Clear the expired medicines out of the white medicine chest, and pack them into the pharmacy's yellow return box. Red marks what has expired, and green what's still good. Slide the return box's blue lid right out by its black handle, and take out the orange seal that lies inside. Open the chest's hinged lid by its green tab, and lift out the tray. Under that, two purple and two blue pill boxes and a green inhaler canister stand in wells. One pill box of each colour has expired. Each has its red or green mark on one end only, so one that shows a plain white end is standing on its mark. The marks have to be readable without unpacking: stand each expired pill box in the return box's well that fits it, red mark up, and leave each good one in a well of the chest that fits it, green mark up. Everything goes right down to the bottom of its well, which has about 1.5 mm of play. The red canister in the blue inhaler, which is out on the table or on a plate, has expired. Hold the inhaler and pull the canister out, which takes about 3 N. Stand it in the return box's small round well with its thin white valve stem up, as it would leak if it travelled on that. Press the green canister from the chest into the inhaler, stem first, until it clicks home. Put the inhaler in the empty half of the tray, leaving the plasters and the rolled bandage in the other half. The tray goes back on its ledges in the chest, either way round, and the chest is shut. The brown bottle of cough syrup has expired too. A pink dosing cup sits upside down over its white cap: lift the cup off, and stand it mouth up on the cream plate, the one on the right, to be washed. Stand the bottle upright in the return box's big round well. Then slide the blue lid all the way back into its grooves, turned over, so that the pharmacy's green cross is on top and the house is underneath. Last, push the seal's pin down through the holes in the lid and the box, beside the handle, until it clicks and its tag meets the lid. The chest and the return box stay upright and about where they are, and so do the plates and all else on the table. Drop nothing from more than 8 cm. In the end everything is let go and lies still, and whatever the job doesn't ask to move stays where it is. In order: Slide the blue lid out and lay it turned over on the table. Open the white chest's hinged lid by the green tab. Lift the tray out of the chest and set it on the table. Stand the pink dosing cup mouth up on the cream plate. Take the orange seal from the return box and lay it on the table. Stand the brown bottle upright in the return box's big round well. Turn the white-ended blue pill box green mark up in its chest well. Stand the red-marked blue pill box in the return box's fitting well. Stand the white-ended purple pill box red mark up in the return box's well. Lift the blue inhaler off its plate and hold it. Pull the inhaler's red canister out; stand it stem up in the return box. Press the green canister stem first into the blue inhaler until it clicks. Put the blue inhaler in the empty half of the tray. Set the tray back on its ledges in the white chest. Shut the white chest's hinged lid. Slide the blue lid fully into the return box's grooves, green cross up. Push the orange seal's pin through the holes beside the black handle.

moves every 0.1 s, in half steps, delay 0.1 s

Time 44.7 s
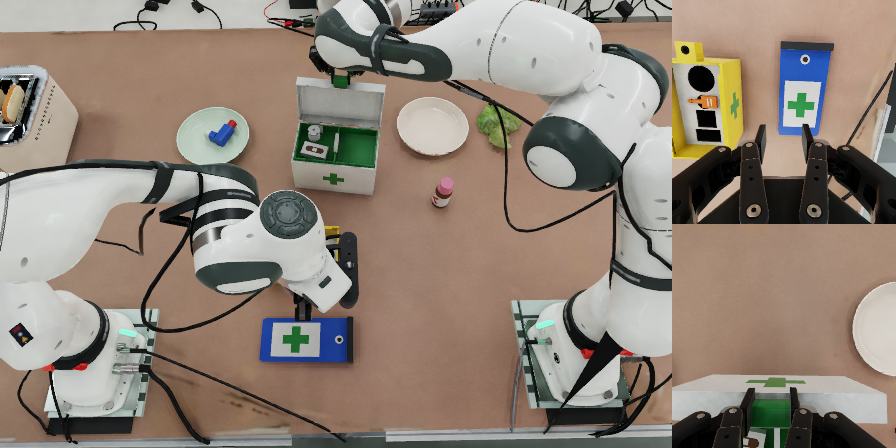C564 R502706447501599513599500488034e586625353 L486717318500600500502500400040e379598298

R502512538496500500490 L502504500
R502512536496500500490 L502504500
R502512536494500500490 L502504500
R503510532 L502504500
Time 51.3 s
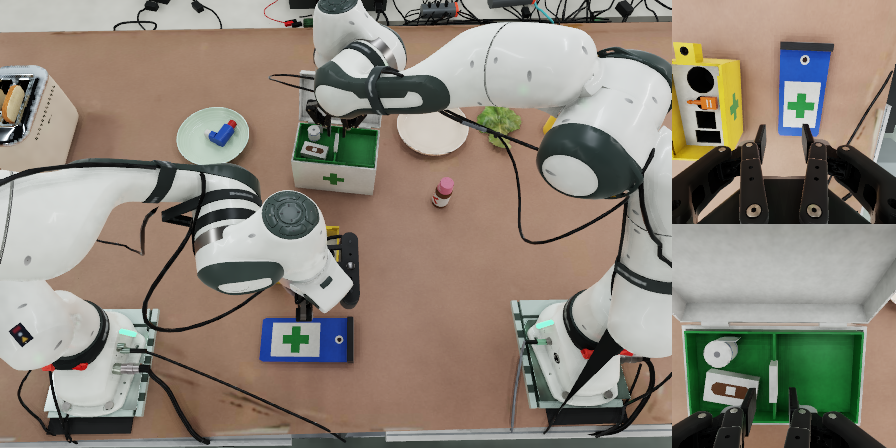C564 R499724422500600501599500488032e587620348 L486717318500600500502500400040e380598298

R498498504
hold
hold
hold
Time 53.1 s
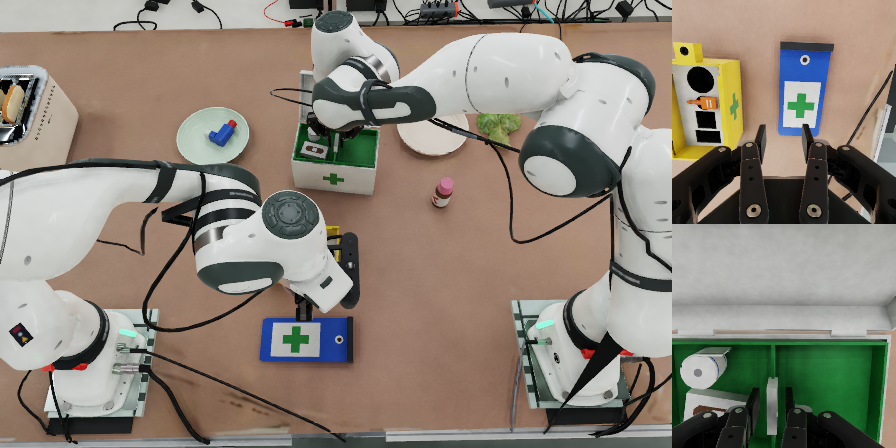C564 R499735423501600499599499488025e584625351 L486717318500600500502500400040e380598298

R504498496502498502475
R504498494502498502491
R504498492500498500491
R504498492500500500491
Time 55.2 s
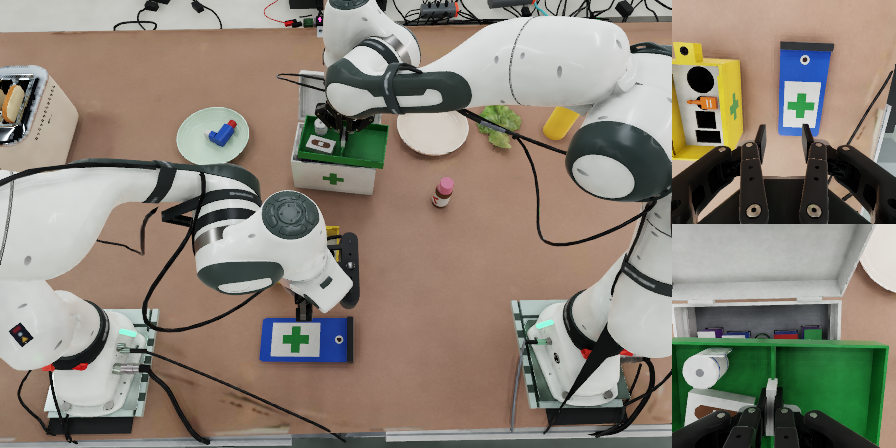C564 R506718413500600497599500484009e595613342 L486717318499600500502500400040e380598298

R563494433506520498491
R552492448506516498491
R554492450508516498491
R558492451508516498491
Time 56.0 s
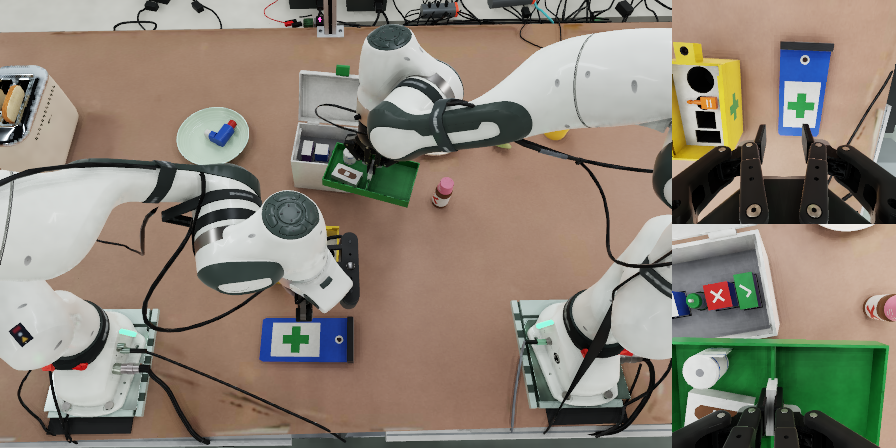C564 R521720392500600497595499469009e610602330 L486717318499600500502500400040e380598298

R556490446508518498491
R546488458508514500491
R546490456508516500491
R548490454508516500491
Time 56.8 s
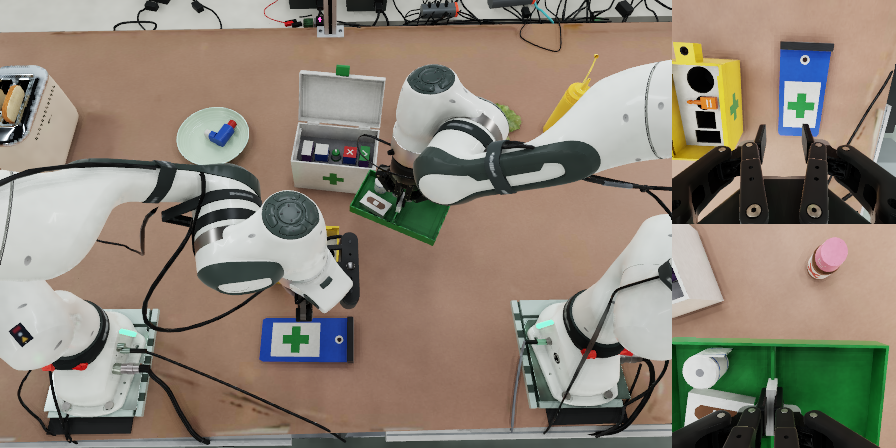C564 R537723372500600497589498455009e626598320 L486717318499600500502500400040e380598298

R521562483508510500491
R508546500508506500491
R495554512506504500491
R485564519506504500491
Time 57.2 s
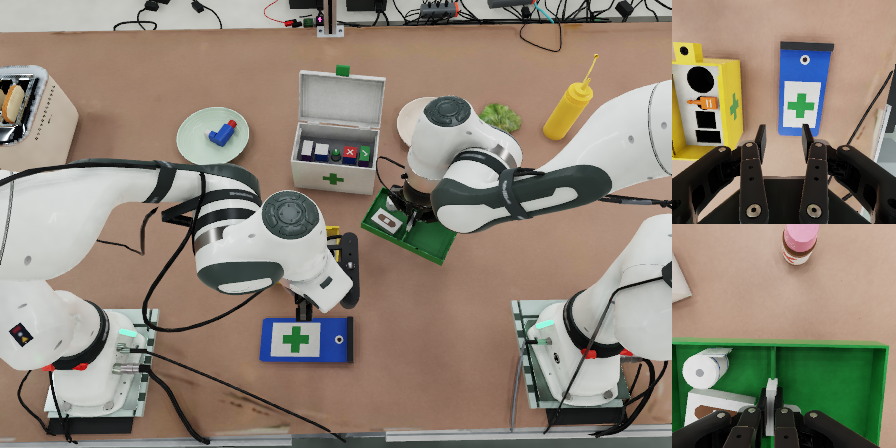C564 R542732367500600498588499453009e627598319 L486717318499600500502500400040e380598298

R481554523506504498491
R481570523504504498491
R479578523
R479564523
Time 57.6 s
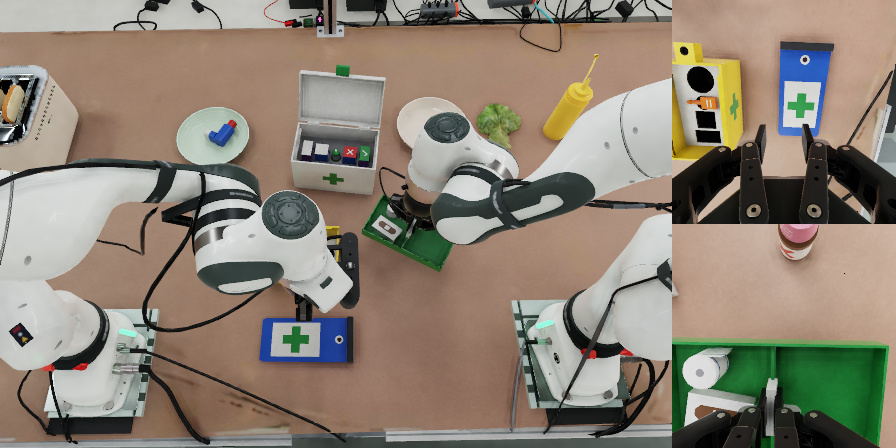C564 R542742367499600499588500452009e621599322 L486717318499600500502500400040e380598298

R479566521
R477560521
R477556521
R477546519
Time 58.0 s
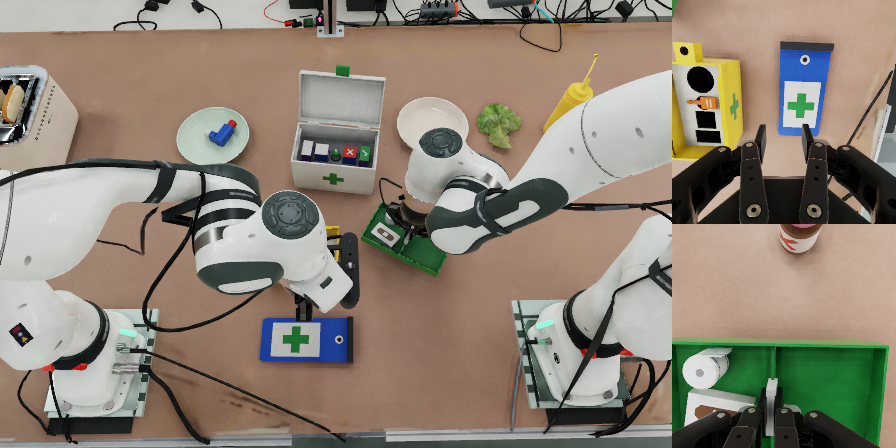C564 R543751367500600499588500452009e614601326 L486717318499600500502500400040e380598298

R477540519
R477534517
R475528517
R475526517
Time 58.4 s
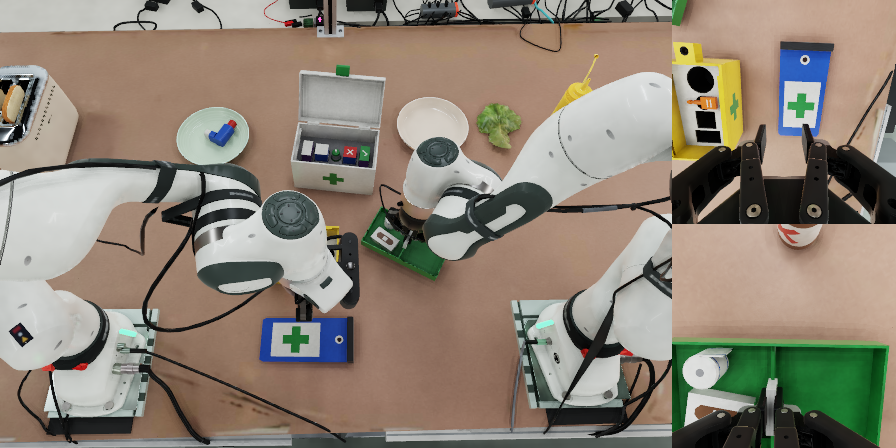C564 R543757367500600499588499452009e609603329 L486717318500600500502500400040e380598298

R475518517
R475518517
R473520517
R473522517
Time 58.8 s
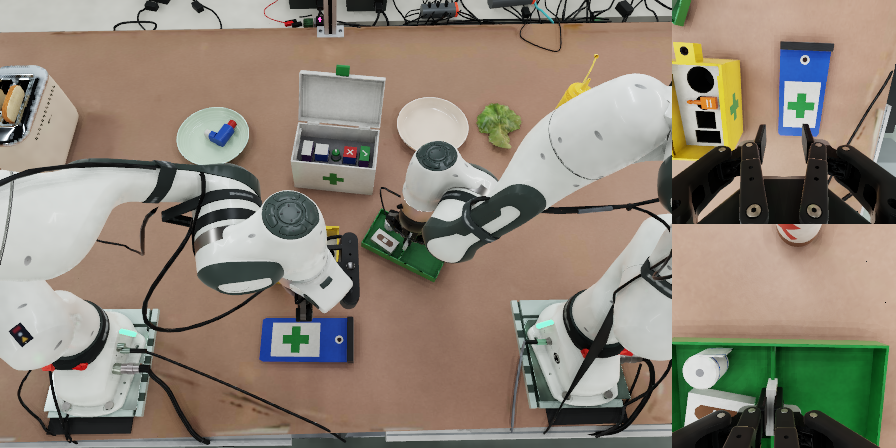C564 R543759367500600499588499452009e607603330 L486717318499600500502500400040e380598298

R473518517
R473514517
R473510517
R471506519
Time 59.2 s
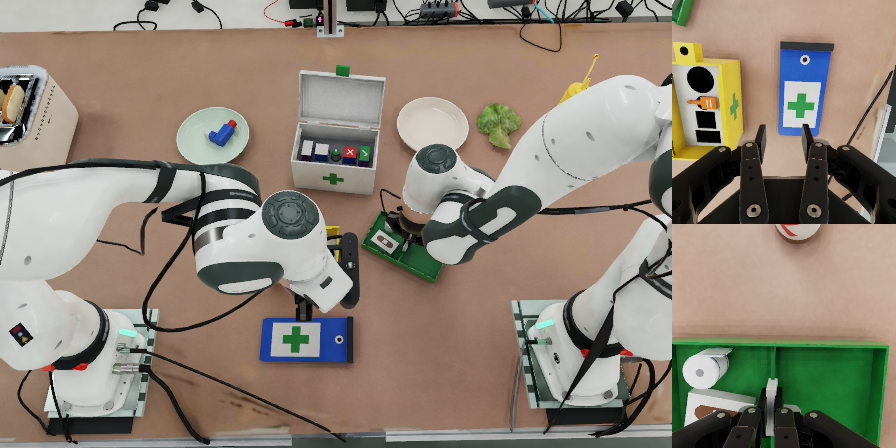C564 R543760367500600499588499452009e605604331 L486717318499600500502500400040e380598298

R471504519
R475504517
R481506511
R492506506
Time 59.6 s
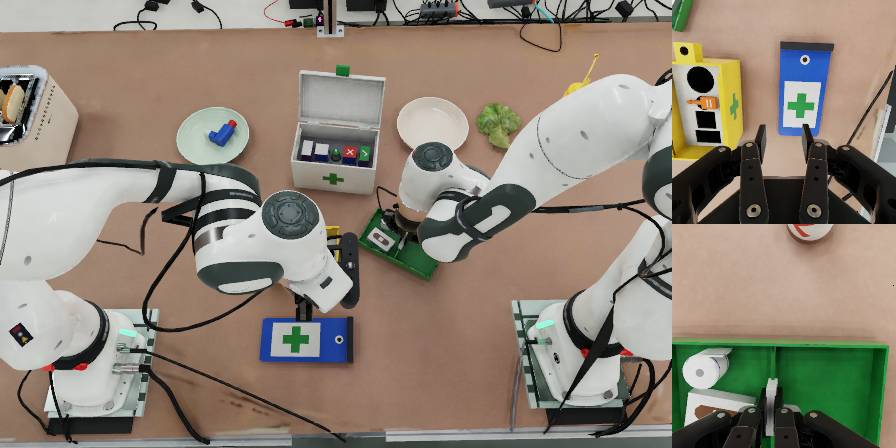C564 R540761369499600500587500451009e604605331 L486717318500600500502500400040e380598298

R498504502
hold
R504496500
R506496498
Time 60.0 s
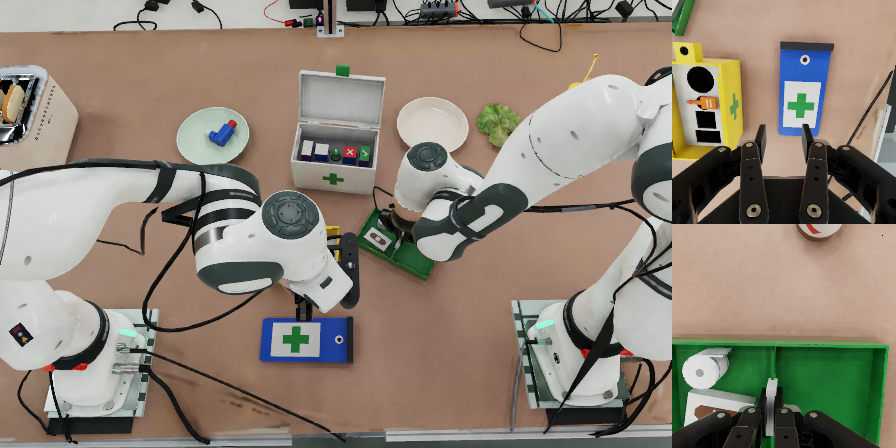C564 R539762370500600500587500451009e602606332 L486717318500600500502500400040e380598298

R506496498
R504496498
R504496498
R504496498
R504496498
R504496496
R504496496500500500515
R504496496500500500515
R504496496500500500515
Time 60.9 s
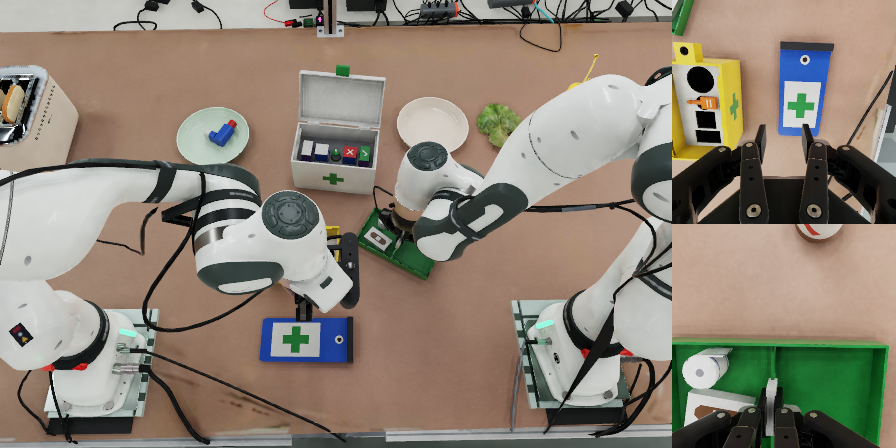C564 R539762370500600500587500451019e602605332 L486717318499600500502500400040e380598298

R504496496500500500505
R504498496
R504498498
hold
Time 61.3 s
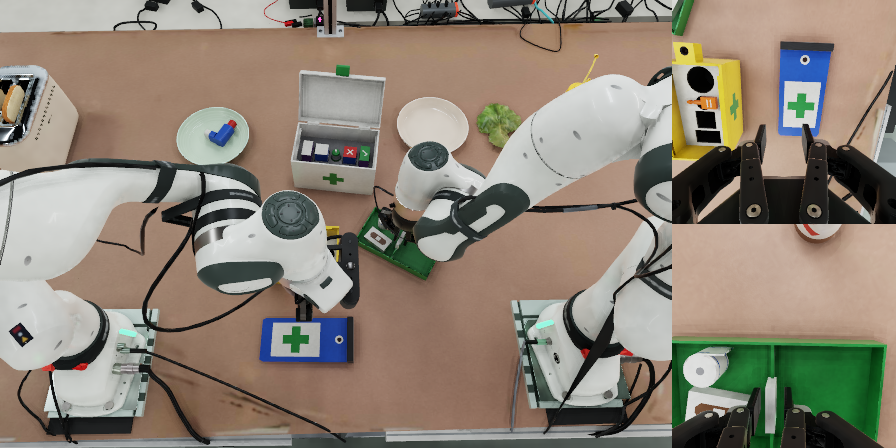C564 R540761369499600500587500451024e603605332 L486717318500600500502500400040e380598298

hold
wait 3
R500476500
R500450500
R500420500
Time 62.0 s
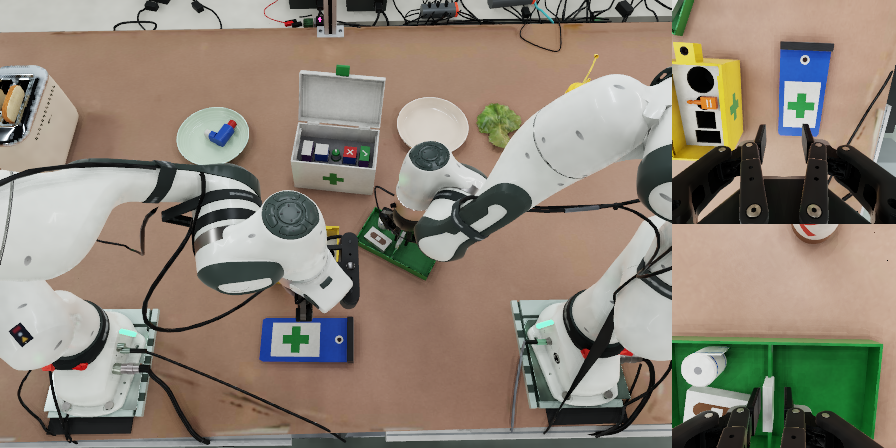C564 R540760369500600499587500451024e606604330 L486717318500600500502500400040e380598298

R498400502
R498400504
R500398504
R502402506
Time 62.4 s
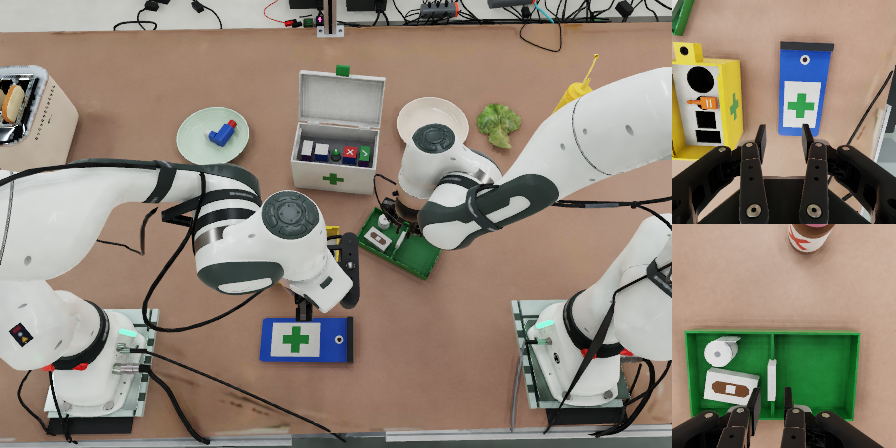C564 R540745369499600498587500451024e616600325 L486717318500600500502500400040e380598298

R502416508
R505420522504496498500
R508424536504494498500
R517432559504490498540
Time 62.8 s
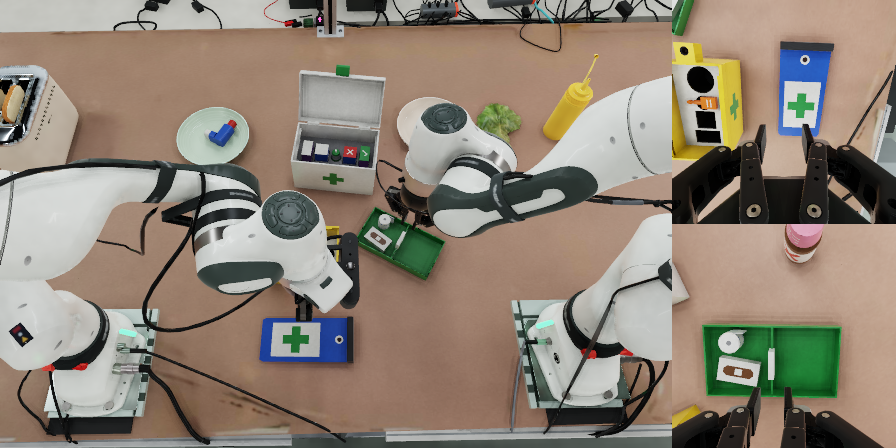C564 R541733369499600498587500451024e626598320 L486717318500600500502500400040e380598298

R523438579504484498540
R526450585504482498540
R530458595504482498528 L499496516498502494525
R532466599506480496515 L499494532499504488525
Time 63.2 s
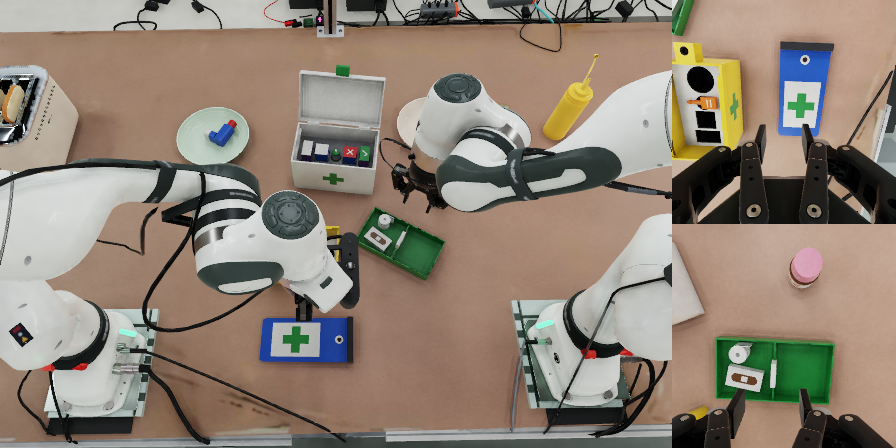C564 R545724377498600498590501456064e631598319 L486717319500600500502500400040e380598298

R533468604506480496500 L496490544499506484524
R526476583504482496500 L492490536497506486511
R526476585504482496500 L490482550499506480500
R528476591504482496500 L489476562499508474500
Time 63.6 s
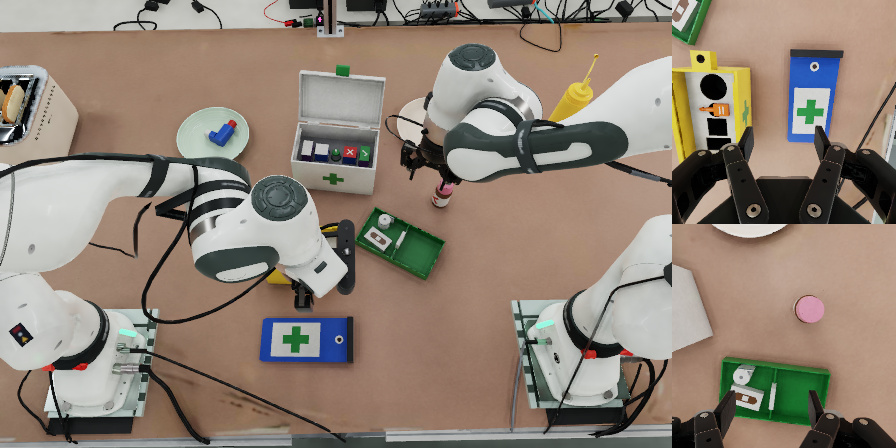C564 R550720388498600498593501462066e633598320 L487718326507600499500499400065e378598299

R532474601504480496500 L487472575499510470500
R526480589504484494500 L483476561499508476500
R528482593504482494500 L485476561501510474500
R528484597504482492500 L493476564499510472500
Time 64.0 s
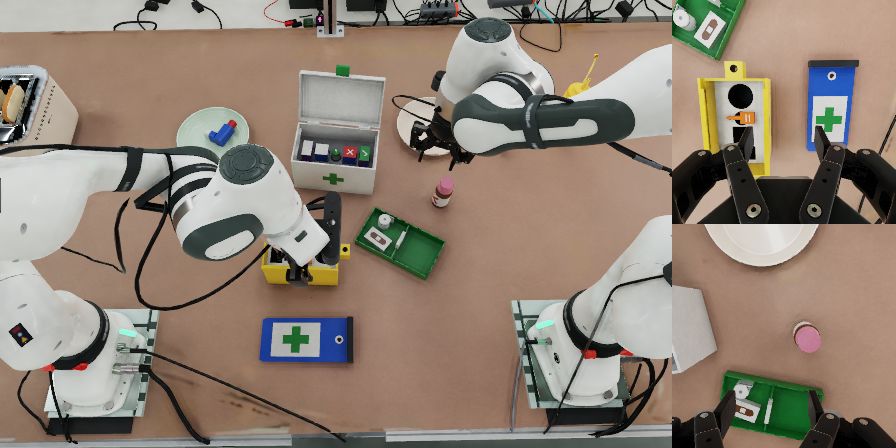C564 R555716398497600498595503469066e633598321 L486715338520598498496499400065e375598298

R531484607504480492500 L495474572499512468500
R526490595504482492500 L493480558499510476500
R526490599504482492500 L503484558501508476500
R528488601504482492500 L519486559499508474500
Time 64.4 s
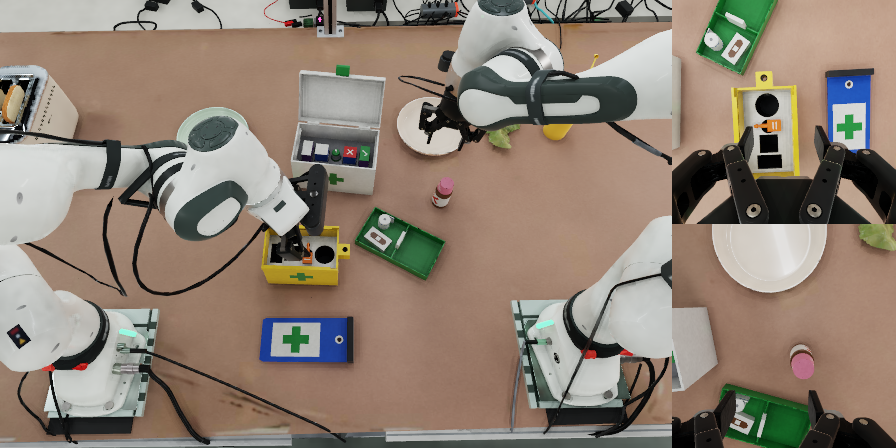C564 R560712408496600499597503476066e632598323 L486713350533594497492500400065e373598300

R531484609504480492500 L531488567499510472500
R526488595502484492500 L528496555499508478500
R526488597502484492500 L544508556499508482500
R526488599502482492500 L564514555497506482500
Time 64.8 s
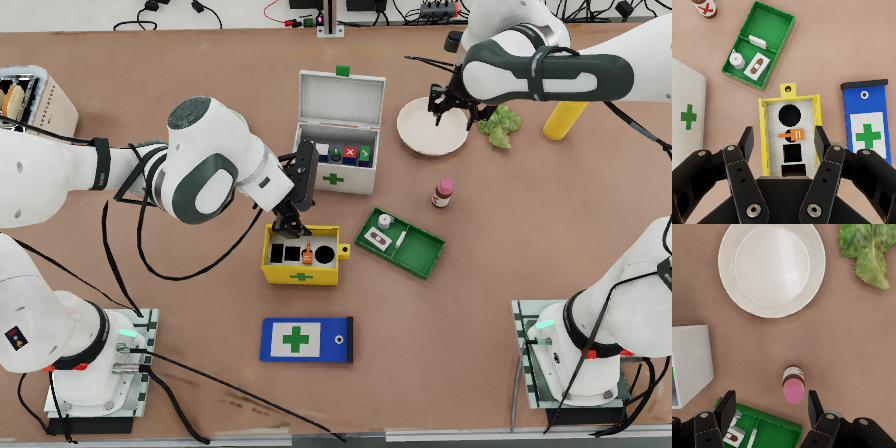C564 R566709419497600499598503483066e630599326 L487711359544590497489502401065e374598303

R527486607502480494500 L583516564495508480500
R522490593500484494500 L578516553495506484500
R520490593500486496500 L586520556497506486500
R520490595500484496500 L594522554497504488500
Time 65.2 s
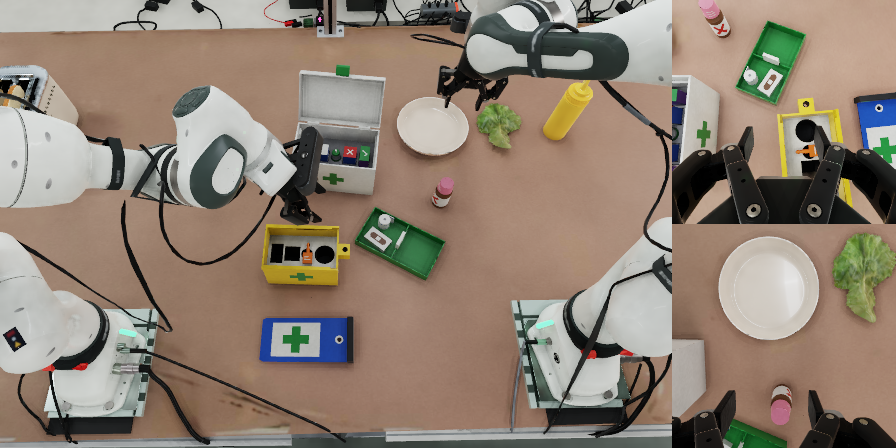C564 R571706429498600500600502490066e627599330 L494712367551586495488502401065e380598310

R522488601500482496500 L604522557497504486500
R516492587500486496500 L590520546497504488500
R513496579500488496500 L592524546496504490500
R507500570498490496500 L596526548496504490500
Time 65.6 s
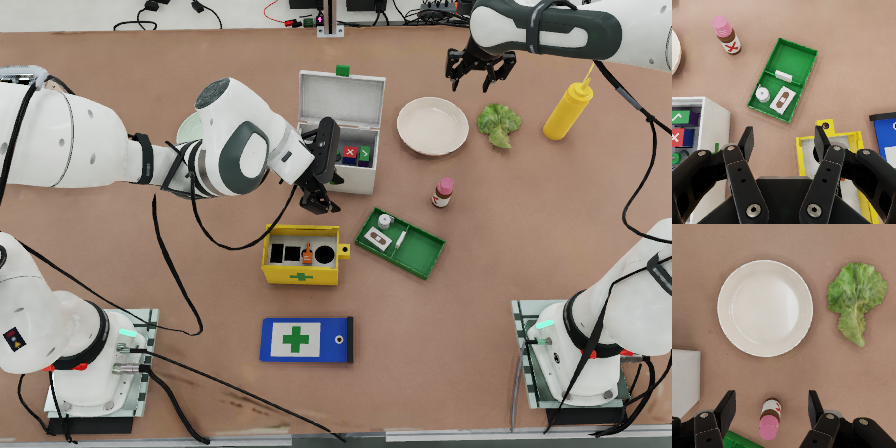C564 R575702439498600501600502496066e624601333 L504714373555583494487502401065e389600317

R507500568498488496500 L606526553497504488500
R505502560500490496500 L590524544496504490500
R500504550500492496500 L594526548496502490500
R494508538 L596526550497502488500
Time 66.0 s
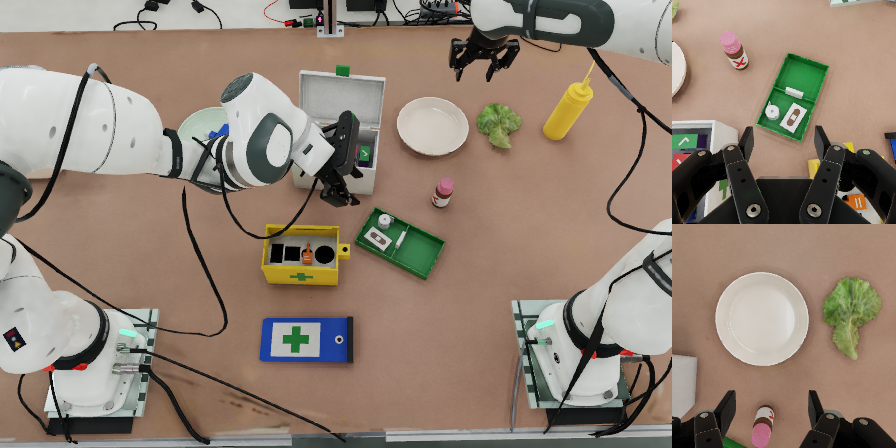C564 R577701444499600500600501500066e622601336 L515717379558581493486502401065e397604324

R493510530 L604526555497502488500
R493510528 L588524546497502488500
R493510528 L592526548497502488500
R495510526 L596526550497502488500
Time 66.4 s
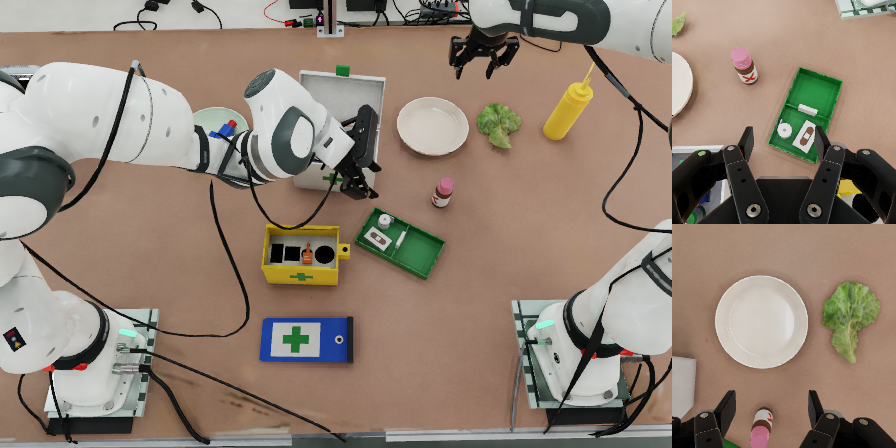C564 R577701445499600500600501501066e620602337 L525719384560579492485502401065e405609330

R495510518 L604526555495502488500
R498506510 L590522544495502488500
R498502502 L594526546495504488500
R498496498 L596528546495504488500
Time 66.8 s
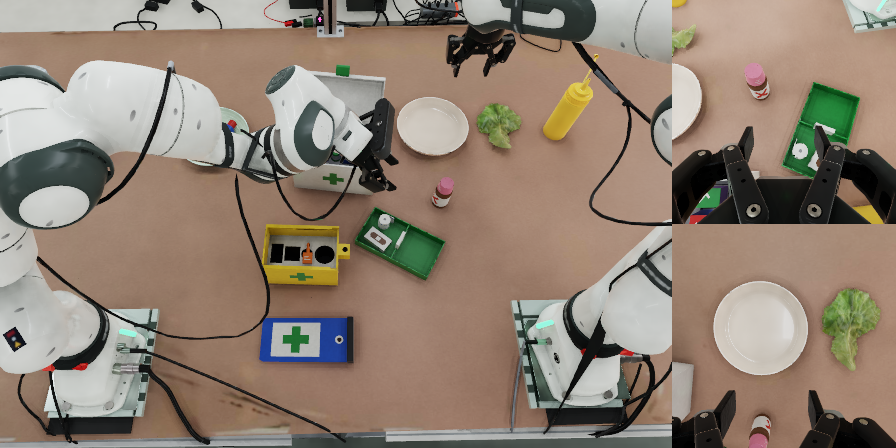C564 R576703448501600500600499502066e618603340 L536722391563577492486501401065e412616336

R500494494 L604526549495504488500
R500494494 L588524542495506488500
R500496494 L590530540494506490500
R500496494 L590534540494506490500
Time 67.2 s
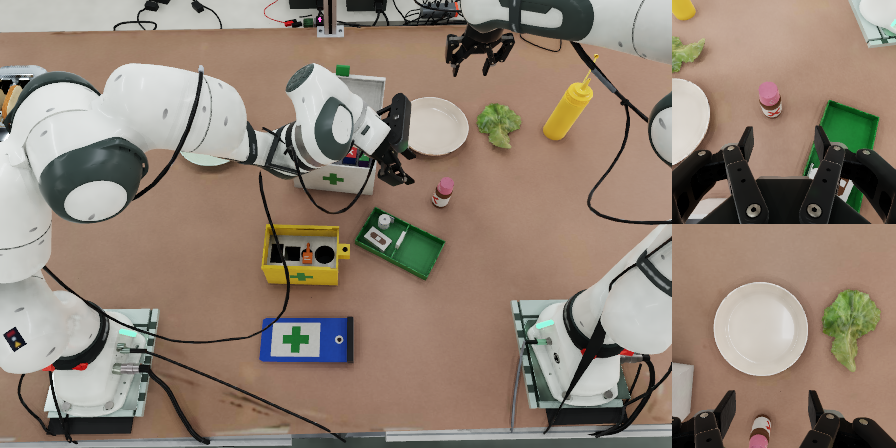C564 R576703448501600500600499502066e617603340 L546725396567574492487501401065e418624341

R500496494 L585534536496506490500
R500496494 L577542527494506492500
R500496494 L567548519494504494500
R502498494 L558546513496504496500
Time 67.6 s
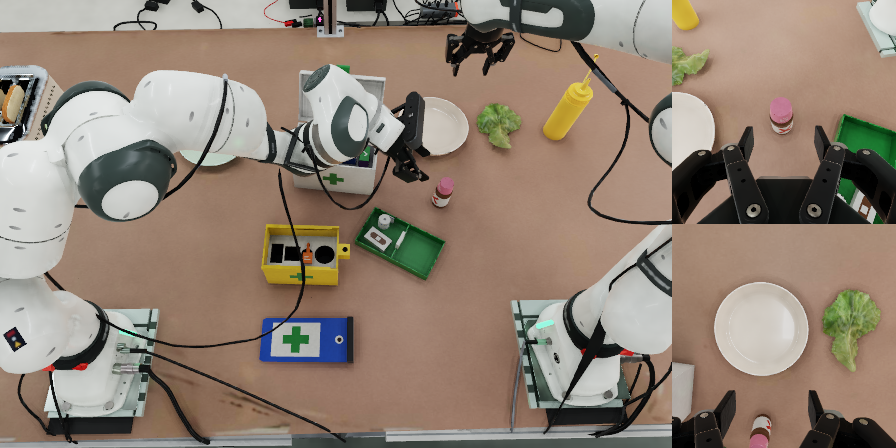C564 R576702448500600500600500502066e618603340 L555729400569572491486501401065e424632345

R502500494 L548538508496504496500
R502504494 L540532504
R502504496 L534528503
R502504496 L530526503
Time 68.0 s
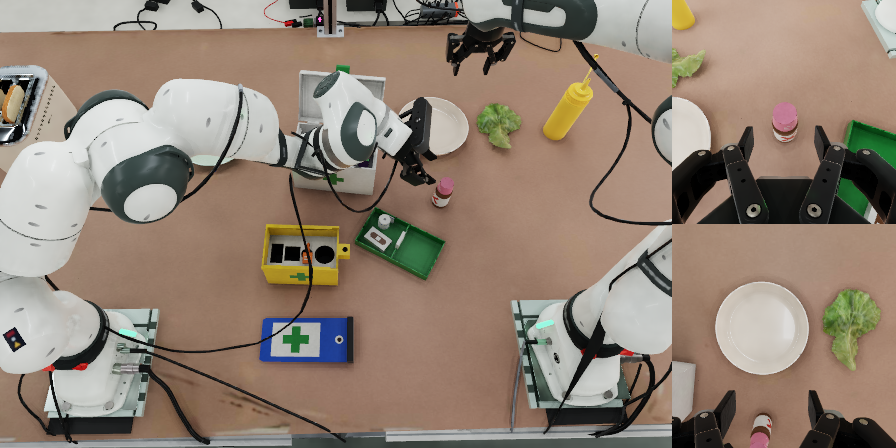C564 R576702448500600500600500502066e618603340 L559734401569571490485501401065e427638347

L528524503
L528526501
L528526501
L526524501
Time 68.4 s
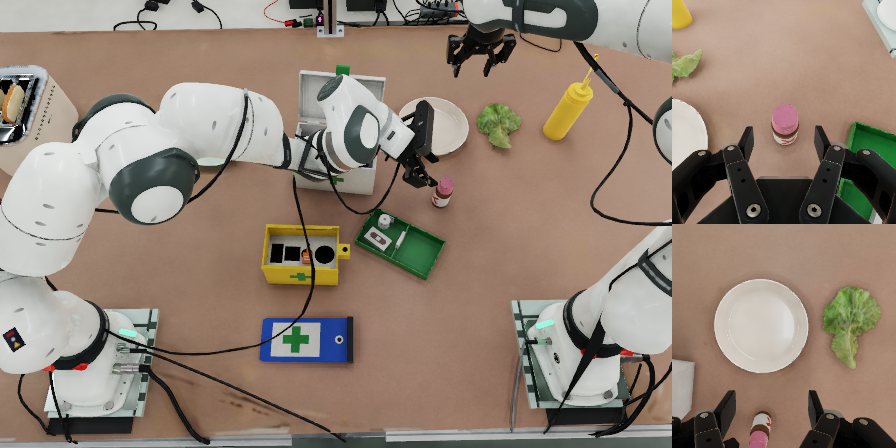C564 R576702447500600499600500502066e618603339 L561736400569571490485501401065e428640348

L522520503
R498502504 L520514505
R500502504 L518512505
R500502504 L518510505
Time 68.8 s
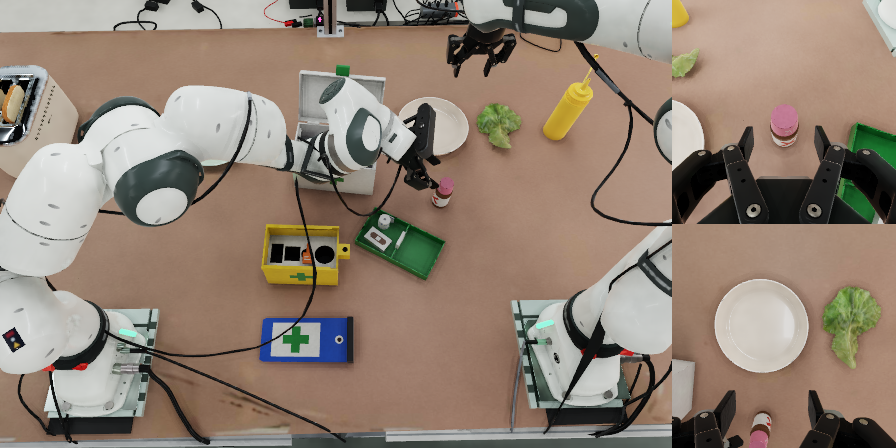C564 R576702447500600499600500502066e618603339 L561738400569571489484500401065e429642348

R500502504 L516510505
L514510505
L510508502
L506504502
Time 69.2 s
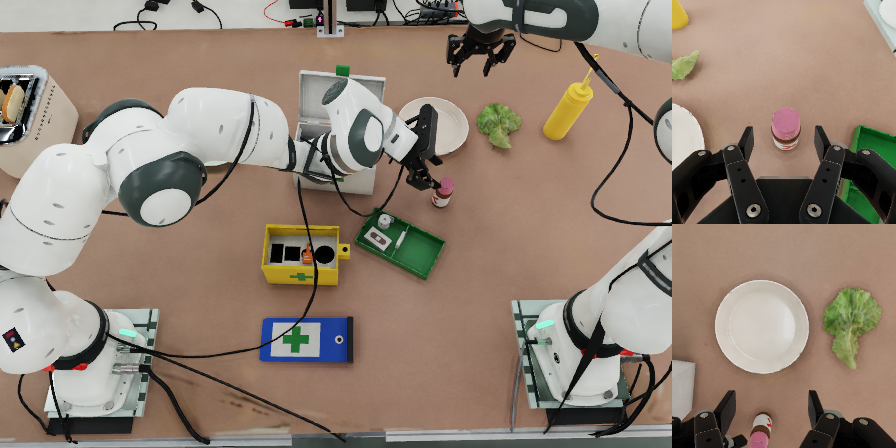C564 R576702447500600500600500502066e618603339 L563739401570571489484501401065e430644349

hold
L498496500
L496494498
L494496496
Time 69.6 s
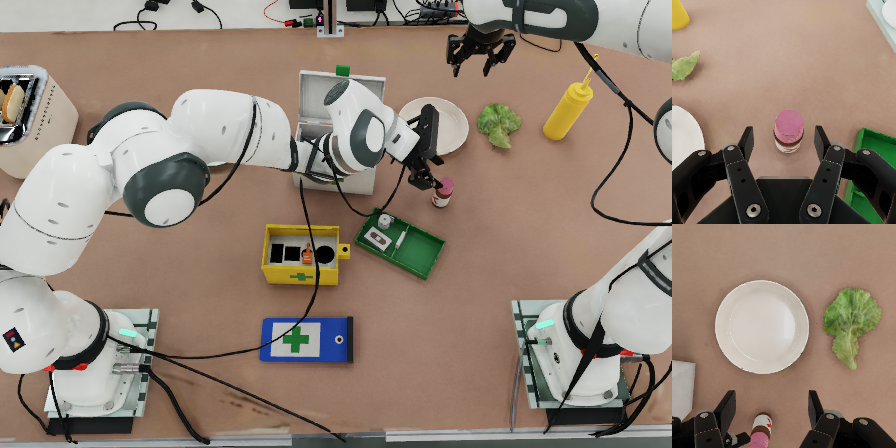C564 R576702447500600500600500502066e618603339 L564739401570570489484500401065e430645349

L494498496
L496498496
L496498496
L496498496
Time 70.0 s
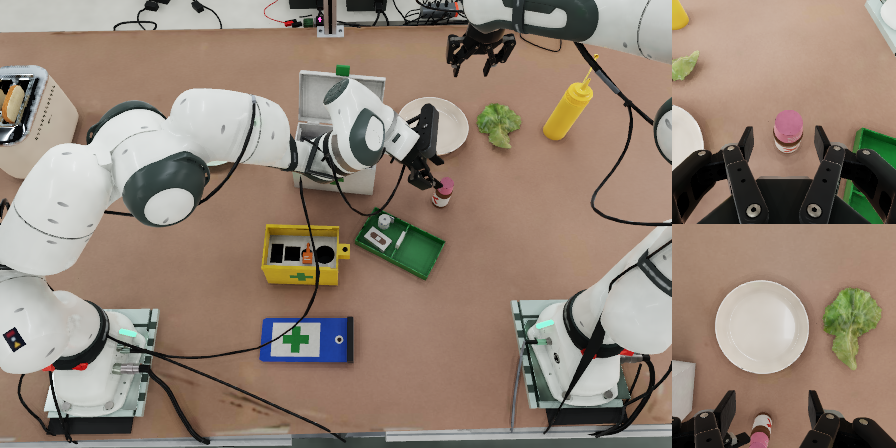C564 R576702447500600500600500502066e618603339 L564739401570570488484500401065e430645349

L496498498
L496498498
L504506494
L514516493
L520524491
L526530493
L530532495
L528526501
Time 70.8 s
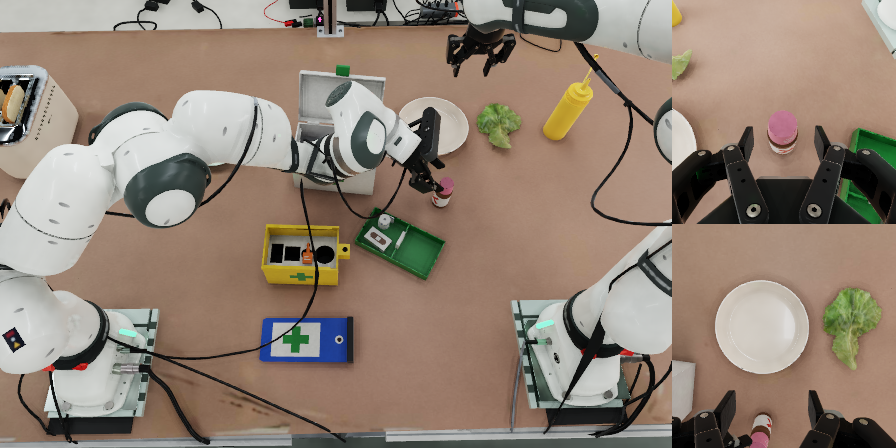C564 R576702447500600500600500502066e618603339 L565741399569571487483499401065e431646349

L528524505
L528522505
L528522505
L530524505
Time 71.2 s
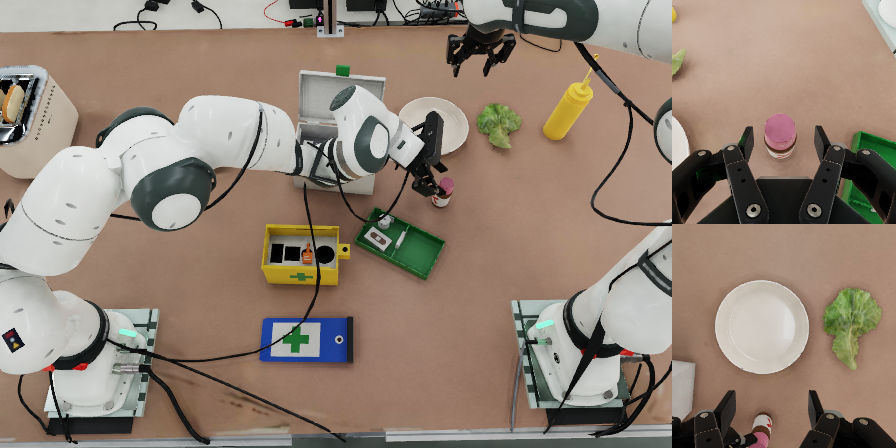C564 R576702447500600500600500502066e618603339 L567743398569571487483499401065e432649349

L528522505
L524518507
L520516507
L516512509
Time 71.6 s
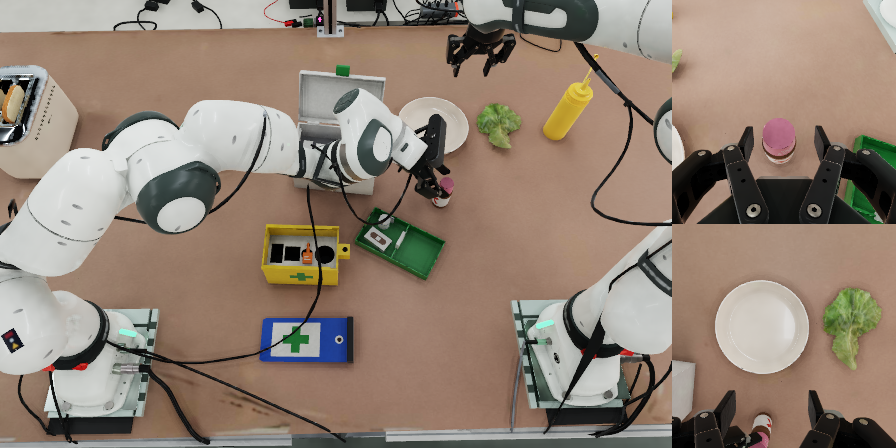C564 R576702447500600500600500502066e618603339 L568744398570571487483498401065e433651349

L514512509
L514510509
L514512509
L512512507
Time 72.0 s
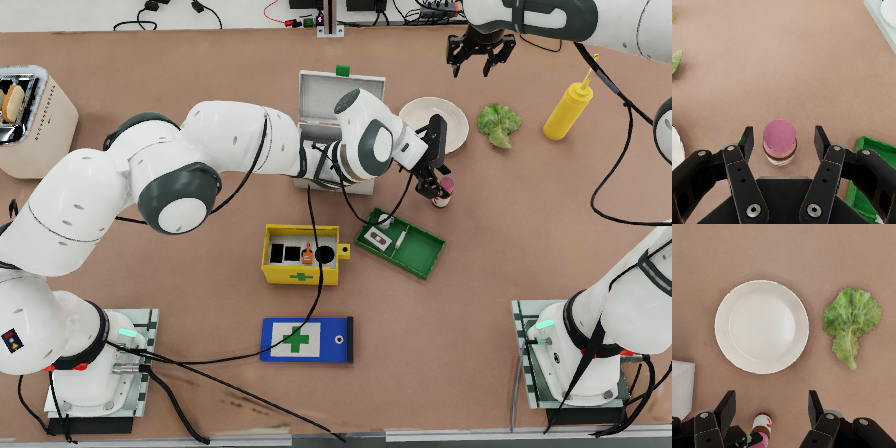C564 R576702447500600500600500502066e618603339 L569745398570571487483499401065e434652349

L510510506
L506506506
L502500506
L500496504
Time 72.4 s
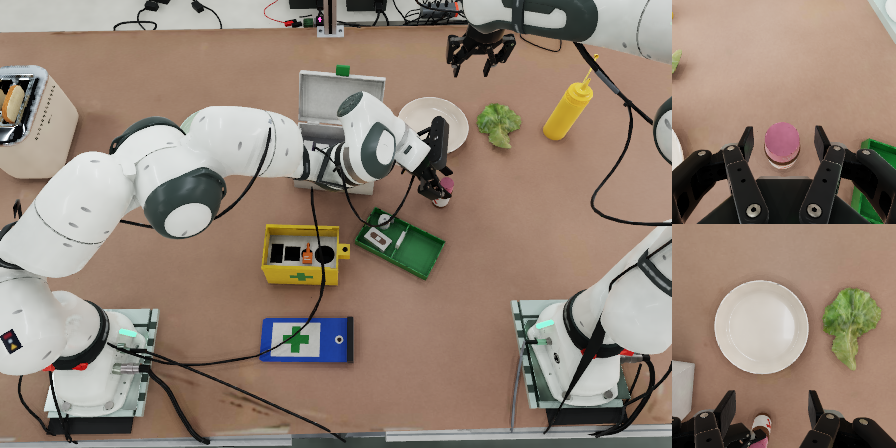C564 R576702447500600500600500502066e618603339 L571746399570571488484500401065e435654349

L498496502
L496498500
L496498498
L496498498
L496500498
L496500498
L496498498
L496500498
L496500498
L496500498
L496498498
L496500498
L496500498
L496500498
L496500498
L496498498
L496498498
L498496498500500502460
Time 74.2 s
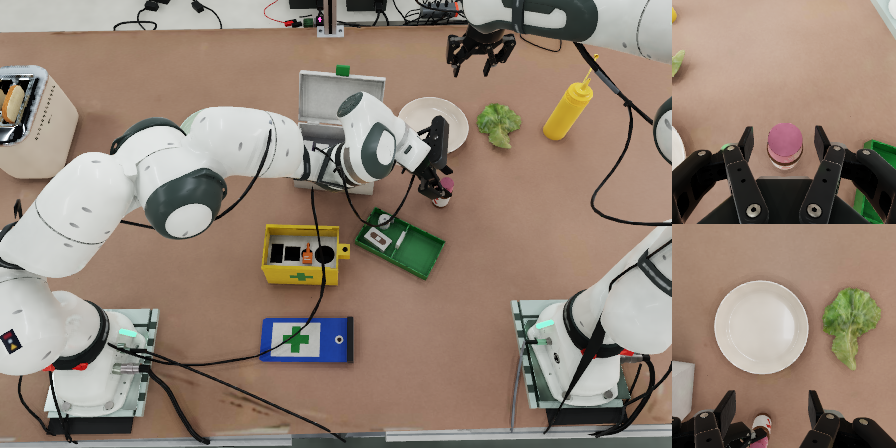C564 R576702447500600500600500502066e618603339 L571746399570571489484500401065e435654349

L498496498500500500460
L498496498500500500460
L498498498500500500460
L498498498500500500465
